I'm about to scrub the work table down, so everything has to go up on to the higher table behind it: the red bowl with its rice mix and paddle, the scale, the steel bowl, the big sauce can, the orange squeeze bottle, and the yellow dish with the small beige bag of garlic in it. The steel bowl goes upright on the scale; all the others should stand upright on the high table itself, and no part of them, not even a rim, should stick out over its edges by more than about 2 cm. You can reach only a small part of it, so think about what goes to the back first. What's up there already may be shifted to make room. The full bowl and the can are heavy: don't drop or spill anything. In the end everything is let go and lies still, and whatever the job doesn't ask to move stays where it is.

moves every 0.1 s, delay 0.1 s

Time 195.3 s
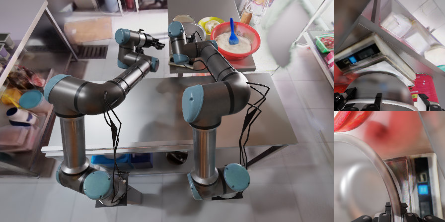C562 R523712477518585550472553420015 L488701478557561555431499573053

R500502500
R500502500
R501502500
R501502500
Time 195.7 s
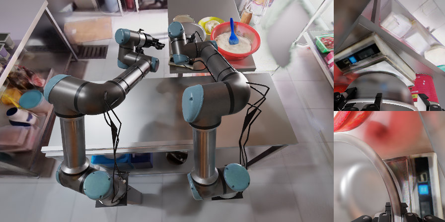C562 R523712477518585550472553420015 L488701478557561555431499573053

R501502500
R501502500
R501502500
R501502500
hold
R501502499499500501539
R500502499498500501539
R499495496498500501539
R498488492498500501539
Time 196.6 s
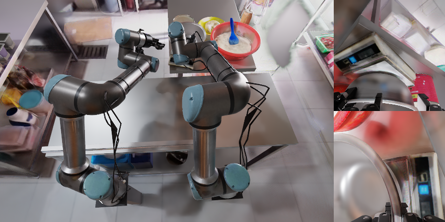C562 R523713477517585550472553420019 L488701478557561555431499573053

R497472486500500500530
R496459480501500500514
R498450473
R501447466
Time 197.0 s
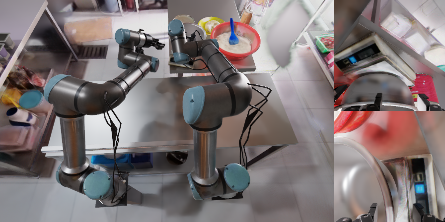C562 R522707473517585549472552419053 L488701478557561555431499573053

R504446462
R507446458
R506458467
R505471477
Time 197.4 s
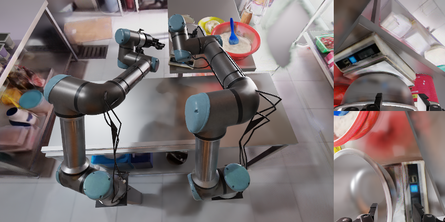C562 R523695464517585549472552419053 L488701478557561555431499573053

R503482487
R502490493
R501494497
R501496498
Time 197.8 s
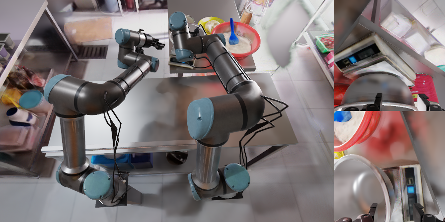C562 R524691461517585549472552419053 L488701478557561555431499573053

R501497499
R500498500
hold
hold
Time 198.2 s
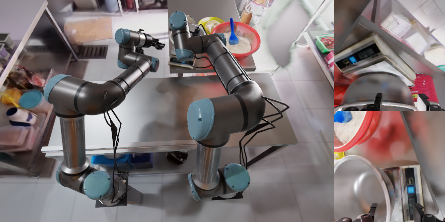C562 R524690461517585549472552420053 L488701478557561555431499573053

hold
hold
hold
hold
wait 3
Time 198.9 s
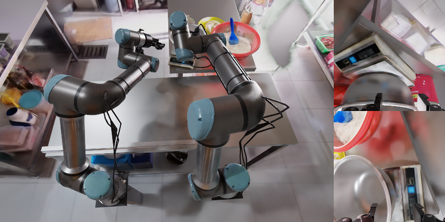C562 R524690461517585550472552420053 L488701478557561555431499573053

hold
hold
hold
hold
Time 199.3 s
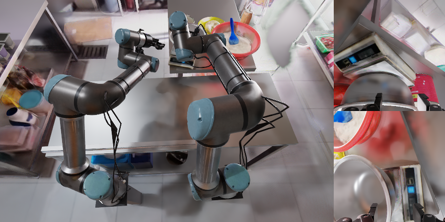C562 R524690461517585549472552420053 L488701478557561555431499573053

done
